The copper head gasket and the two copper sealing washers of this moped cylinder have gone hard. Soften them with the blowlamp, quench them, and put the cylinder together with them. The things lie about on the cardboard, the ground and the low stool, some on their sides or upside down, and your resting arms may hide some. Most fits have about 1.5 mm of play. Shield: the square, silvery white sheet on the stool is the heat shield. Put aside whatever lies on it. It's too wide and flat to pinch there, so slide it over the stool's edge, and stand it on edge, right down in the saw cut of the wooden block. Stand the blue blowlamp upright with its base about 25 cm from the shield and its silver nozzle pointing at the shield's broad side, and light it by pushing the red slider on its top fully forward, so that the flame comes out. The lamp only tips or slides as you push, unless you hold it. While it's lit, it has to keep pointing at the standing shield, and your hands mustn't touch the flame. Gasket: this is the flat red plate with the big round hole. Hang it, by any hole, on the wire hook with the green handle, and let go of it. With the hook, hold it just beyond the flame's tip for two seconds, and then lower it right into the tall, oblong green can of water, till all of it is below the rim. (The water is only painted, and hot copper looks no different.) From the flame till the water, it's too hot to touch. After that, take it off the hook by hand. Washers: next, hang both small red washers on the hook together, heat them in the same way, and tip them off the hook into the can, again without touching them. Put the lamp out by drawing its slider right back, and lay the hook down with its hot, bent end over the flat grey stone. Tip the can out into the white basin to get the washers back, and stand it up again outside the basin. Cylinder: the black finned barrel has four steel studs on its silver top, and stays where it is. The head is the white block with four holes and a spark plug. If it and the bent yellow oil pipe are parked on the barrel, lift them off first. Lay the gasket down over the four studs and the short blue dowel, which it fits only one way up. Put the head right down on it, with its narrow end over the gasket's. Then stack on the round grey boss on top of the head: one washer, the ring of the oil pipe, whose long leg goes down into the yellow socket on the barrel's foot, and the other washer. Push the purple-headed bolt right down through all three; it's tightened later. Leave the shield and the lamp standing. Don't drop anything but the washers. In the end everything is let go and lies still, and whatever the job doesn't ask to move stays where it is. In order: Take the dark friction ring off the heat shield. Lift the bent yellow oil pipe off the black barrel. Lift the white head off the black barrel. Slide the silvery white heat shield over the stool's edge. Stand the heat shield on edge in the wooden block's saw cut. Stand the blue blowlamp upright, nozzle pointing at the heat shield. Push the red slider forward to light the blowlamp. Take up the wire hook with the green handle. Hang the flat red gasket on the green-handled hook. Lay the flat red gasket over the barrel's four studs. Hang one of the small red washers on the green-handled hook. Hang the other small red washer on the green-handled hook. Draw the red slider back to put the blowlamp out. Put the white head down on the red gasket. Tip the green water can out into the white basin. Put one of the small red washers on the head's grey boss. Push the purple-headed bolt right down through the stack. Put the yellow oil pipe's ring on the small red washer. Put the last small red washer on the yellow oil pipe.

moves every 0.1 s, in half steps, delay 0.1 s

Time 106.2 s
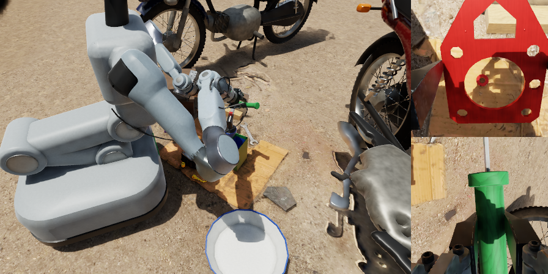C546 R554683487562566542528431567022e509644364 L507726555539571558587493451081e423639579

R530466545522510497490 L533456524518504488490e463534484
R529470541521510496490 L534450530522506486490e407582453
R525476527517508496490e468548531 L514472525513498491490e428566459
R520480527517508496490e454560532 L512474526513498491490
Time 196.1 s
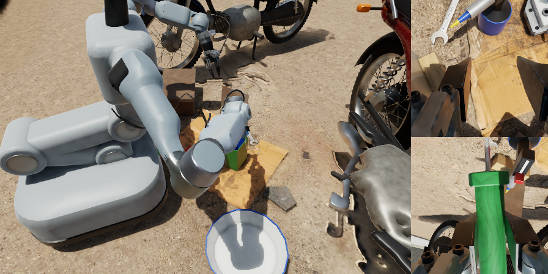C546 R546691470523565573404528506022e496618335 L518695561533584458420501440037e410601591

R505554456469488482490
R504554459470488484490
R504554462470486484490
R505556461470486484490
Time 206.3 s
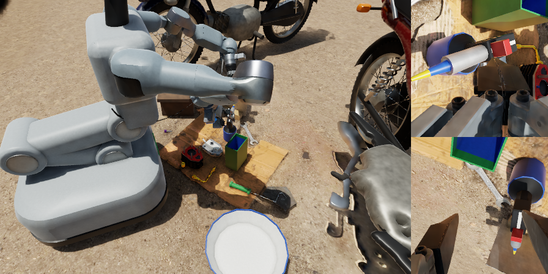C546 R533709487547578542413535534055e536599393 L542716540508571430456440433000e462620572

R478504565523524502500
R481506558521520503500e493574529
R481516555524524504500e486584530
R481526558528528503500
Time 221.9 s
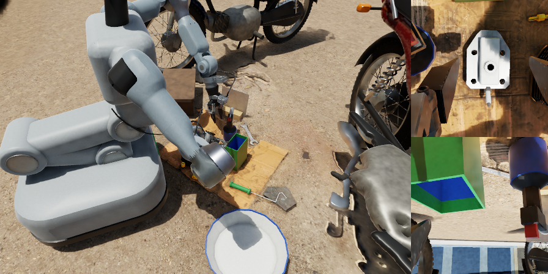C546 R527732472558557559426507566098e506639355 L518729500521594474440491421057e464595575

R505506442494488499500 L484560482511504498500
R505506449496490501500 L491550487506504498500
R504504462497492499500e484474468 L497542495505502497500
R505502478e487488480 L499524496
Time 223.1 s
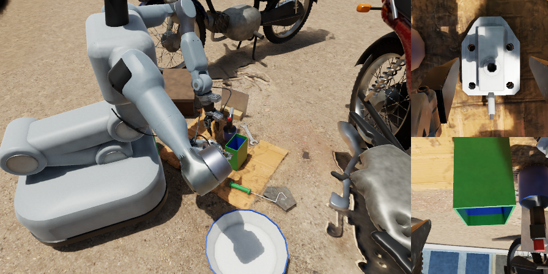C546 R529734455552559562419511557098e502627343 L514747496523596482437501423057e473606567

R500502493 L502506499
L502502499
L502500496
L502500496
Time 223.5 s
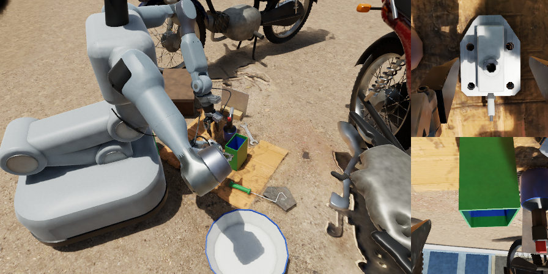C546 R529734454551559562419511557098e502628343 L514748496523596483437501423057e474608566

L503498498
L503498498
L503498498
hold
L503498498
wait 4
R510512512 L493526504
R519526526501498502500 L485552510
R529530536 L473572518
R535530535 L473574518
R530526531 L490574507
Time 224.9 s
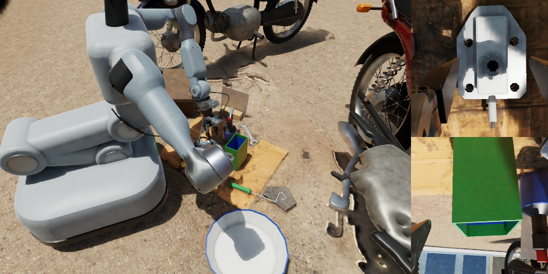C546 R533741461550560563418510556098e505632348 L512761498524595482437502423057e474616564

R525524524501500502500 L503574493e496566476
R523520521 L512568490e496564476
R519510514 L507546496
R518514520 L502518499501498502460
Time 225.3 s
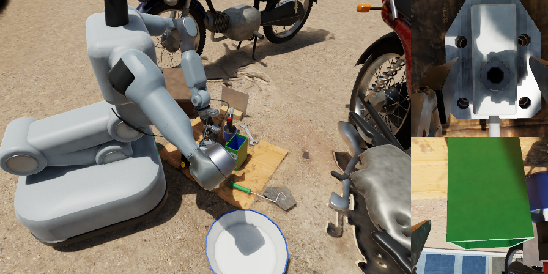C546 R536744464549560563418509556098e507635352 L513771497523596483437501423057e474624561

R520520523 L501504502501498502460
R521518525 L497502499498500501460
R518516517 L498502501498500501465
R514512515 L498502501500500500464
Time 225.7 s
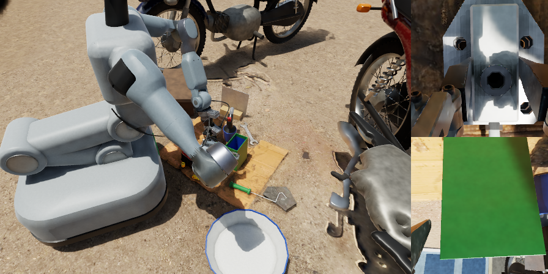C546 R539748468549560563418509556098e508638356 L513772497523596482437501422036e474625560

R510510512 L497502502500500500464
R509508511 L497502502
R507508510
R507508510e494514506
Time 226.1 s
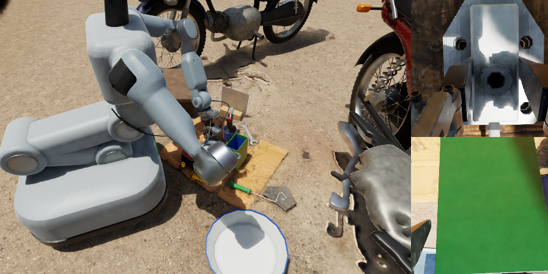C546 R541750470550560563418509556098e508640358 L513772497523596482437501422036e474625560

R508508512
R506506506
R501502502500500500460
R498502501500500500460
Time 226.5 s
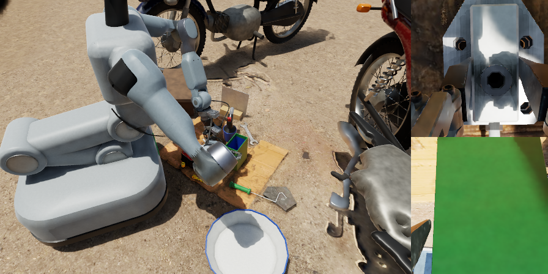C546 R542751472550559563418509556089e508642359 L513772497523596482437501422036e474625560

R498502501500500500460
R500502500500500500460
R500502500500500500460
R498502501500502500460
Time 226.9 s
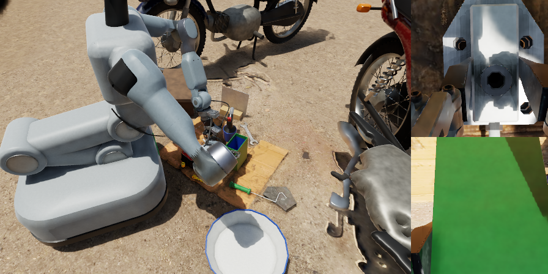C546 R542751472550559564418509556074e508642359 L513772497523596482437501422036e474625560

R498502501
hold
hold
hold
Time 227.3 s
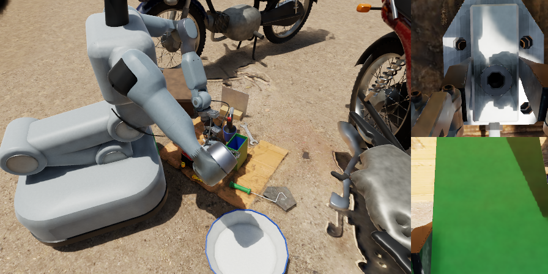C546 R542751472550559563418509556074e508641358 L513772497523596482437501422036e474625560

R499470498
R498440497501500502490
R504440502
R505440492511506502490
R501434476517514508490
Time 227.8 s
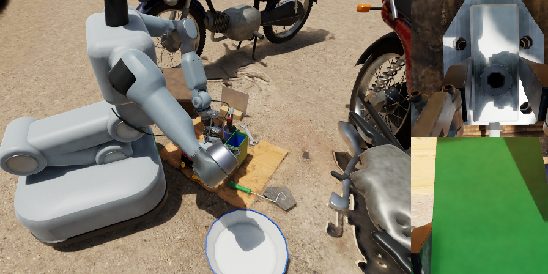C546 R542742469550559563419507558074e507636353 L513772497523596482437501422036e474625560

R501442473514512507490
R496458469520514508490
R498466453527520511490
R497484437525524512490
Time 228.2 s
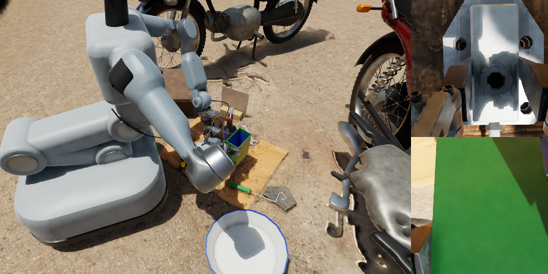C546 R542733461554554565426492567074e502631345 L513772497523596482437501422036e474625560

R497492440525524512490e456492462
R495496441526522514490e455496465
R501498435525522512490
R502496434524524511490
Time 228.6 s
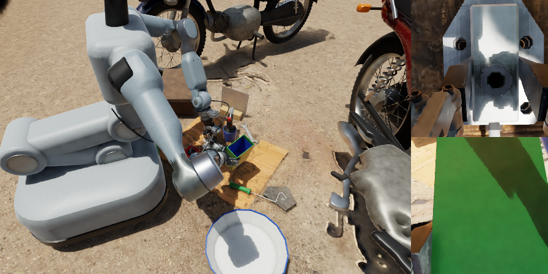C546 R541732448559547565440472575074e494629338 L513772497523596482437501422036e474625560

R500496438527524511490
R500498438527522511490e458498475
R501500435525522512490e445502471
R503498431525524512490
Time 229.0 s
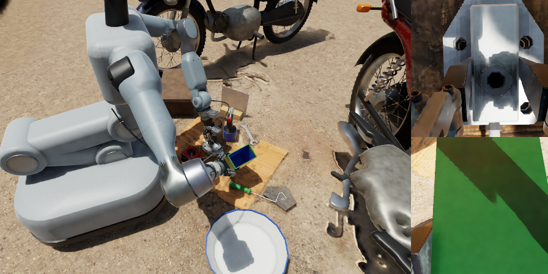C546 R540733435566541563457452576074e486628333 L513772497523596482437501422036e474625560

R502496434524524511490
R502496434524524511490
R501496432525524512490
R501496435524522511490
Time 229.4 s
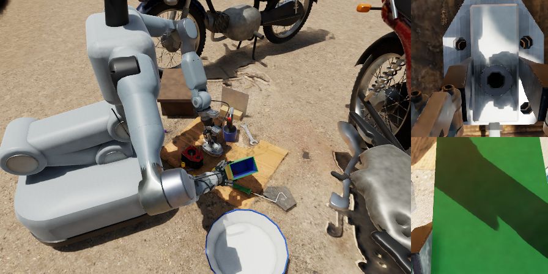C546 R540732422572537558476434571074e475628328 L513772497523596482437501422036e474625560

R501496435524522511490
R501496435524522511490e456498488
R499498436524522511490e451500487
R501498435527524511490
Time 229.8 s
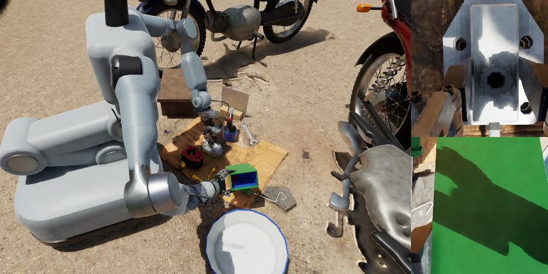C546 R539732409578534552493421561074e468627326 L513772497523596482437501422036e474625560

R499498436525522512490
R500496438525522512490
R500496438525522512490e466494491
R501496440525522510490e464496492
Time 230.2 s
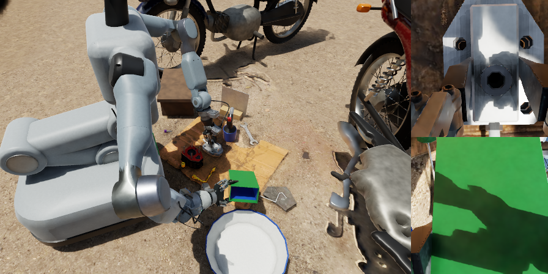C546 R538733396583533545511411544074e462627325 L513772497523596482437501422036e474625560

R501496442527522509490
R500498452527520509490
R503498457529520507490
R504498466529518505490
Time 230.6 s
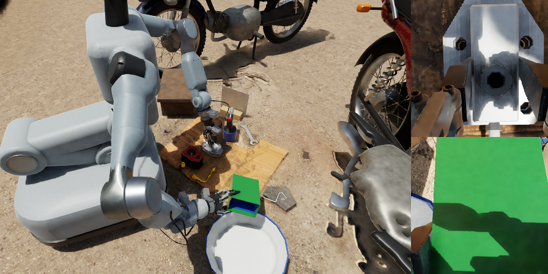C546 R538733386587531538524405522074e456627324 L513772497523596482437501422036e474625560

R506498470531518504490
R506500472533518503490
R507500474532518501490
R508500476530518502490
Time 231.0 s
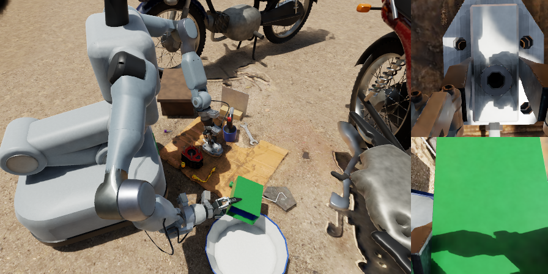C546 R538734380591525533528404497074e452631326 L513772497523596482437501422036e474625560

R510498475532518501490
R508498476532518498490
R508502476531518496490
R512500478530518495490 L498472501
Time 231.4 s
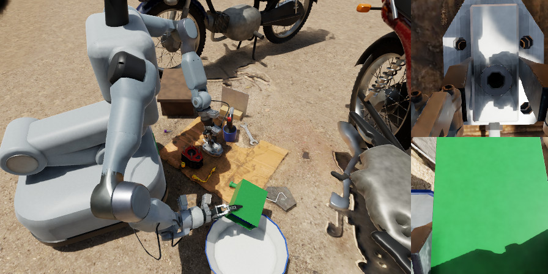C546 R538735376594519526527408471074e447637329 L513772497523596482437501422036e473624561

R512500475530518495490 L498442501
R511498483518512495490 L508444495
R508498487514508496490 L514438488
R509496485520510494490 L506430491
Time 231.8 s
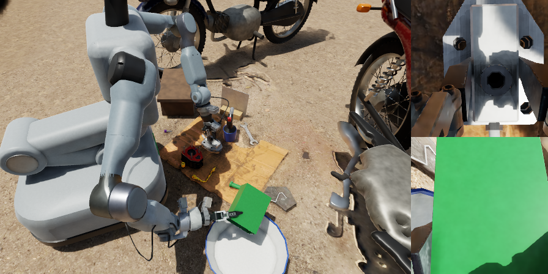C546 R539736373597514521522414455074e443643333 L512763498522596483437501422036e472618565

R508498483522512493490e477530523 L511418491e484456530
R508498483522512493490e474532526 L504416488e481456529
R507498481522514493490 L495418484
R507498481521514491490 L488420482
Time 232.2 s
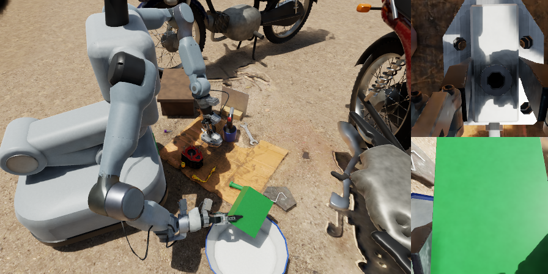C546 R539737370599508514515421440074e440649337 L511748498522596483437501422036e469610570

R506496484521512491490 L476430478499504498490
R506498484521510491490 L462438475
R507496488513508494490 L469460478499504498490
R505496490511506495490 L467472479e506476498
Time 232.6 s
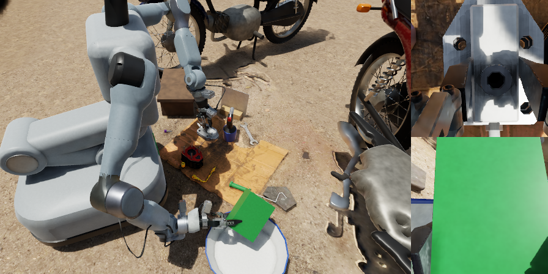C546 R539738368600502508507429430074e438653342 L504738494522596483436501423036e466604573

R505494490514506493490 L467478483502504499490e509476496
R503496491513508494490e483518521 L465480480
R506496494508506497490e482512516 L480486484
R503494491507504496490 L485488488
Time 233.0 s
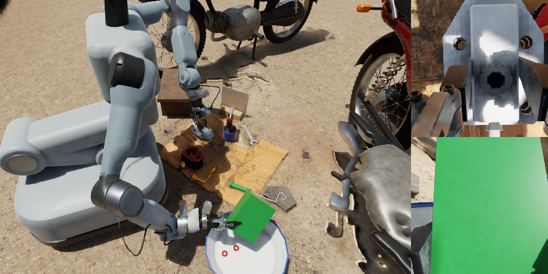C546 R539738366600499504503435424074e436656345 L497735492522596483435502424036e467601573

R502494492507504496490 L487488492499502498490e508484495
R503498493507504496490 L485488488e510482493
R504496495507504496490 L488490489
R506494494505502497490 L491490489
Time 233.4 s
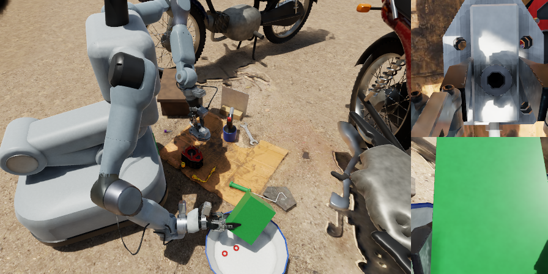C546 R538738365600497502500438421074e435658346 L494734492522596483434502425036e467600573

R505494497505502497490 L491490489
R506494494505504497490 L489492490499502498490
R504494495505504497490e488506510 L490492492
R505494497e488504508 L495494492e508490495
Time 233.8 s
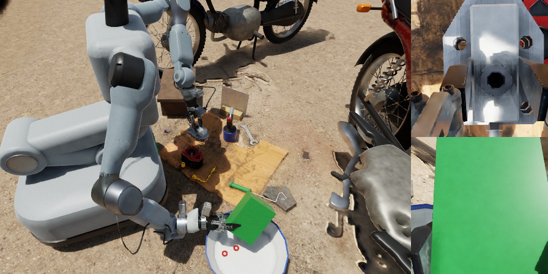C546 R539738365600496501499441420074e435658347 L491733491522596483434502425036e467600573

R504496495 L500494493e510490493
R502496496 L507494496
R503496498 L507494496
R503496498 L507494496
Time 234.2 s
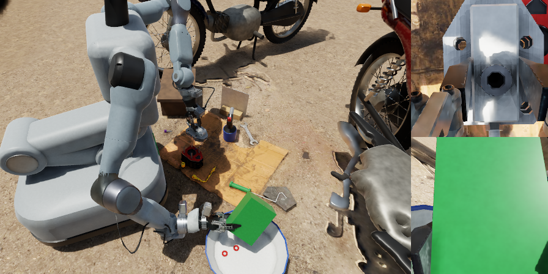C546 R539738365600496501498441420074e434659348 L491733490522596483434502425036e468599572

R503496498 L507494496
R503494498 L507494496
R502494499 L507494496
R502494499 L507494496
R503494498 L504496495
R504494499 L502498496
R504494499
R504494499
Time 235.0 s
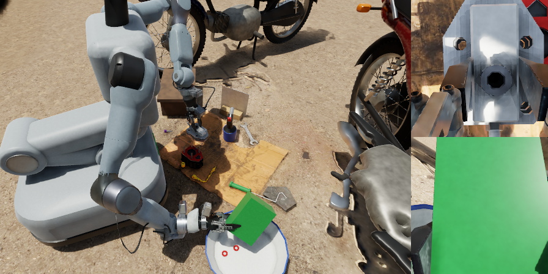C546 R539738365600496500498441419074e434659348 L492733490523596483434502425036e468599572

R504494499
R504494499
R502496499
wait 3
R503496508486494504490
R505496516471486510490
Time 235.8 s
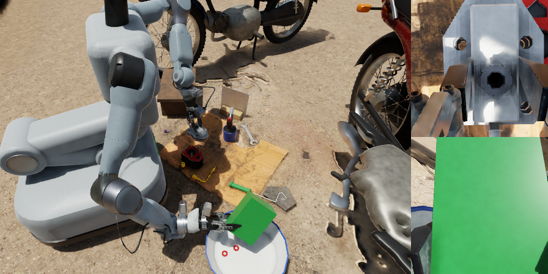C546 R539738366600497502499438422074e434657346 L492733490523596483434502425036e468599572

R505494518467484512490
R501494521467484512490
R498494525468482509490
R498494525468482509490
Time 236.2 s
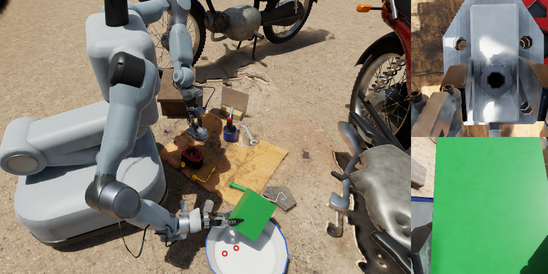C546 R540736369599506513513421441074e436650339 L492733490523596483434502425036e468599572

R495494525468482509490
R494492528468482506490 Le508492495
R494492528468482506490 Le508492495
R493492529467480505490
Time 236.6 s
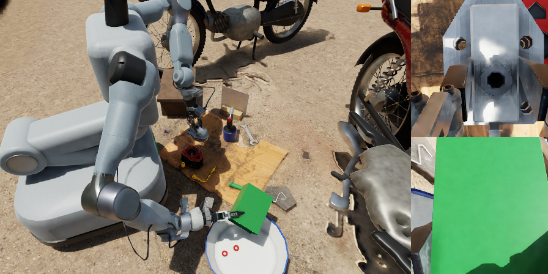C546 R540735374596516523524410464074e439642332 L492732489523596482433502425036e469598572

R493492526468480502490 L497502502
R493494526468482502490
R493496526467482500490
R493494529467480497490
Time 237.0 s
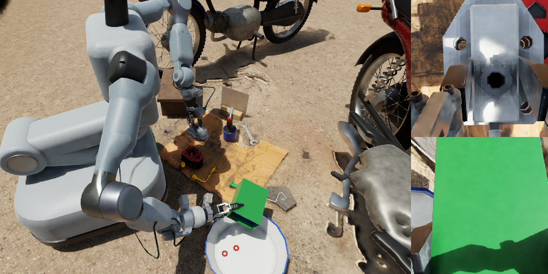C546 R540734379592523531527404491074e444635328 L492733490523596482433502425036e469598571

R491496527467480497490
R491496527467482497490
R495496532468482495490
R495496539468480495490
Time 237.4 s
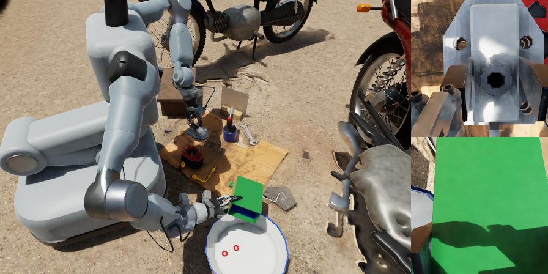C546 R539733384588529537523405518074e449630325 L492733490523596483434502425036e469598571

R498496544468478492490
R501494552472478490490
R502498558473478489490
R502498565472476487490
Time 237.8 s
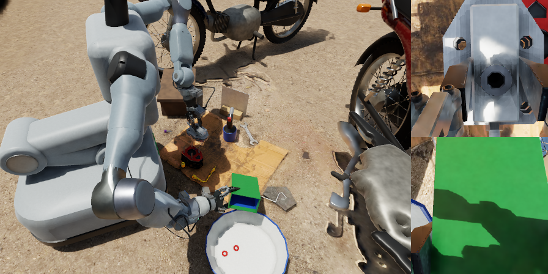C546 R538733394584532544512410542074e453628324 L492733490523596483434502425036e469598571

R505496566474476486490e504514507
R506496568476478485490e500516507
R508496564475480483490
R508494567474478486490
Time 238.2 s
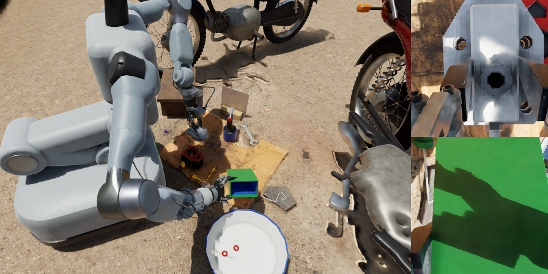C546 R539733408579533552494421561074e456630326 L492733490523596483434502425036e469598571

R504494569475476488490
R506494568476476485490e498518508
R506494568475478483490e489524512
R508494564476480485490
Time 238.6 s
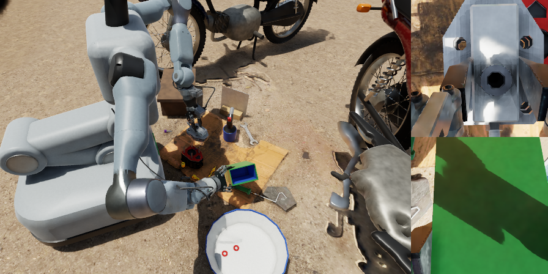C546 R539733422572537559474436572074e459633327 L492733490523596483434502425036e469598571

R510492567476478485490
R507492569476476485490
R504494572477478486490e507524514
R504494572477478486490e507528517
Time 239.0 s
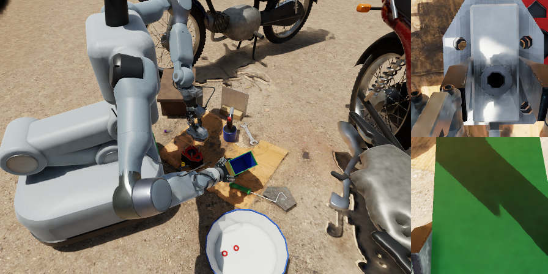C546 R540733435565542563455455577074e462637329 L492733490523596483434502425036e469598571

R508490571476478485490
R512488569476478485490
R505490573477476486490
R505492573477476486490
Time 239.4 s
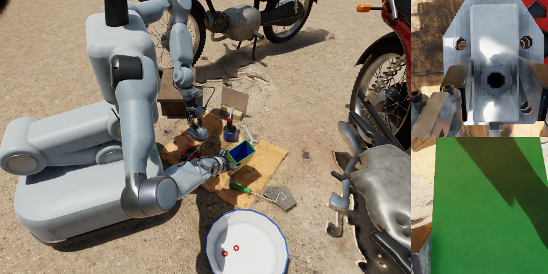C546 R541733450558550565436478574074e466643334 L492733490523596483434502425036e470599571

R507492572477476484490 L494500480
R506490575477476484490 L485500459
R505502573476478485490 L481500441498504501490
R505508573477478486490 L481500441
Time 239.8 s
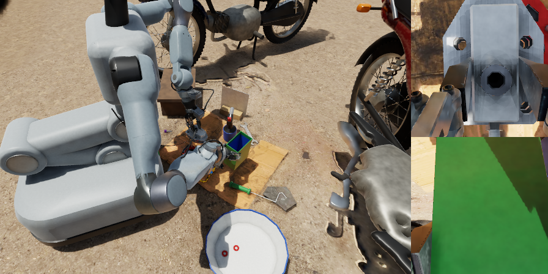C546 R542734462553556564424497565074e471649340 L489733483522596483433502426036e473601568

R503526555483482489490 L485500448
R507532536490490492490 L485500455
R501540521491494497490 L488500463
R502522513496496498490 L495500477
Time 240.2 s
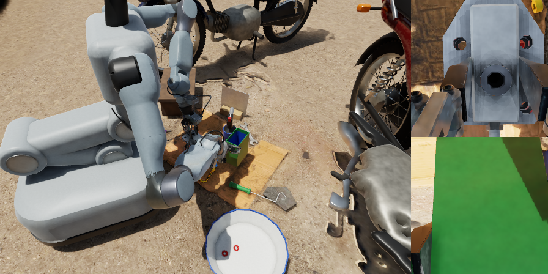C546 R542740470550560563418508557074e475655346 L486733475522596483433502426036e477606563

R502518506 L498506487
R502520503 L500512493
R498522504 L500512493e497520499
R499516503 L501510494e496518501
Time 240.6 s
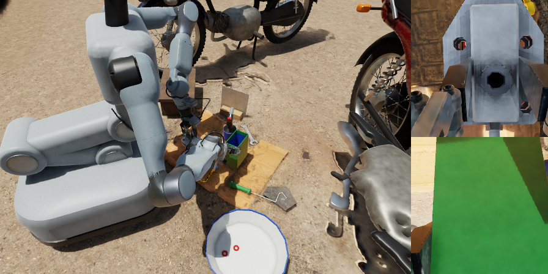C546 R542744471549560563418508556074e475657349 L485735472522596482432502426036e478609562

R501514502 L502510496
R501512504 L503510498
R501514504 L502508496
R501512504 L502508496
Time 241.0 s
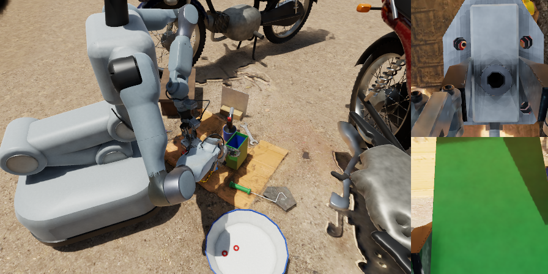C546 R542747471550560563418508556074e475658350 L485737472522596482433502426036e478611561

R501506504 L503504498
Re511496502 L504502499
R501498504e510496501
hold
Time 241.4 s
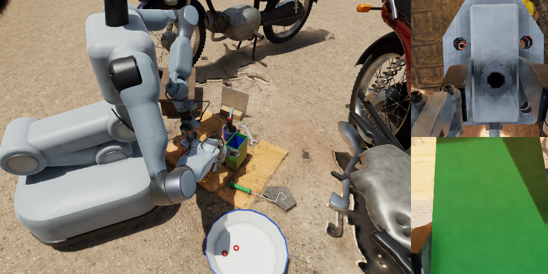C546 R542748472549560563418508556074e476658351 L485737471522596482433502426036e478612561

hold
hold
hold
hold
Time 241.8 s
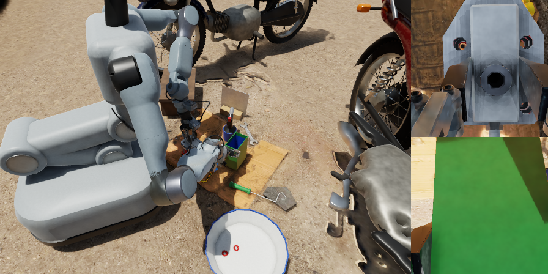C546 R542748472549559563418508556074e476658351 L485737471522596482433502426036e478612561

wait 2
R500504500
R500506500
R500508500
R498508504
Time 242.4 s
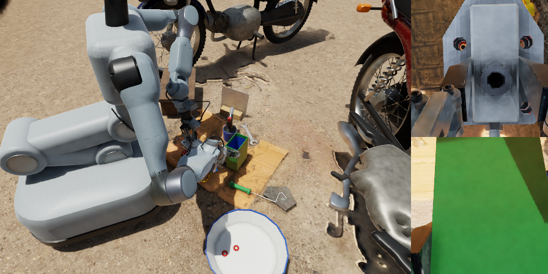C546 R542749471550559563418509557074e476658351 L485737471522596482433502426036e478612561

R498508504
R498508504
R498508504
R500500500
